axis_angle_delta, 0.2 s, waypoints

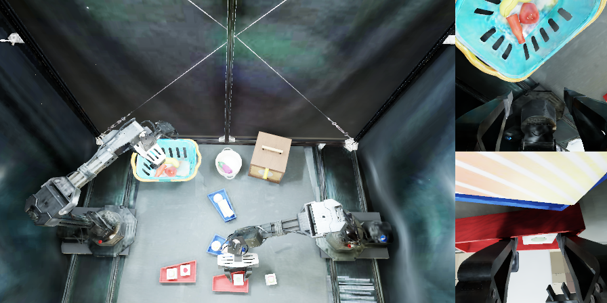R -175 -52 24, -56 -4 -83, 4 -100 1, 45. L 209 284 254, -2 2 -100, -66 -75 0, 62. Camera -222 7 1252, 43 -1 -90, 1 -100 2

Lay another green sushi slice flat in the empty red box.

right position: 0.0 -0.2 4.4; rotation: 0.80 -0.47 0.37 1.0; gripper: 4.4
left rotation: 0.38 0.63 0.67 0.1
